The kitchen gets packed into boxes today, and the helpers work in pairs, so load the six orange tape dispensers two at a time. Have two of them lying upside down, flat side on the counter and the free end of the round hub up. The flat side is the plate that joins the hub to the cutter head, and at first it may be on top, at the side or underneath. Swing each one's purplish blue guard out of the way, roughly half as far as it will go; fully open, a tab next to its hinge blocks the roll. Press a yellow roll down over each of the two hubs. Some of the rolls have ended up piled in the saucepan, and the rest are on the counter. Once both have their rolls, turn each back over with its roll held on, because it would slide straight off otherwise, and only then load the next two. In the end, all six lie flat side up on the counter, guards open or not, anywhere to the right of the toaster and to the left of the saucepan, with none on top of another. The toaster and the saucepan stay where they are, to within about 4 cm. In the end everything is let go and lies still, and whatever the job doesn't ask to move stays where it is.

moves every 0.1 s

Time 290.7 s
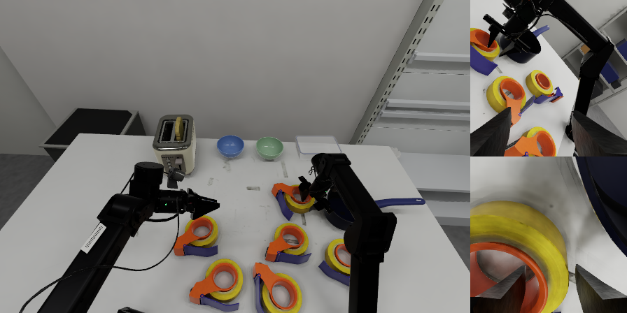C546 R575696372486599497550505414043 L493631331593531519536432436050

R503498498499504497500 L496517505500497506500
R503498498499504497500 L496517505500498506500
R503499498499504497500 L496517505500498505500
R503498498499504497500 L496517504499498505500
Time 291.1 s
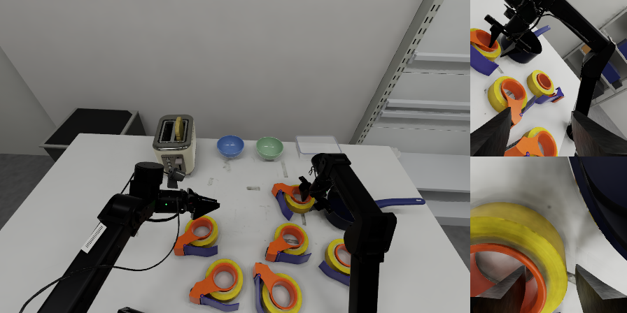C546 R575696372486599497550504413043 L493631331593531519536432436050

R502498499500503498500 L496516504499498505500
R501499499500502498500 L496516504499498505500
R501498499500502498500 L496516504499498505500
R501498499500502498500 L496516504499498505500
R501498499500502498500 L496516504499498505500
R502498499500502498500 L496516504499498505500
R502498499500502498500 L496514503500498505500
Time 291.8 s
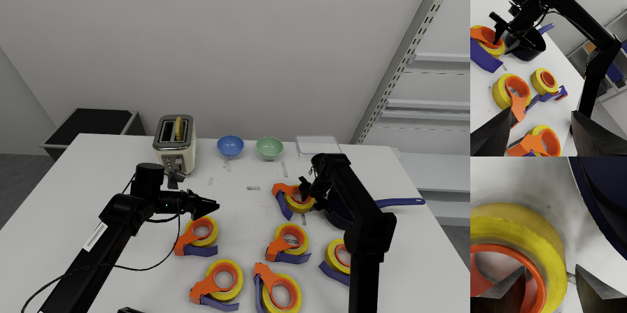C546 R575697372487599497550504413043 L493634332592534520538433437050

R502498499500502498500 L498508502500499503500
R502498499500502498500 L499504501
R501498499500502498500 L499503501
R501498499 L499503501
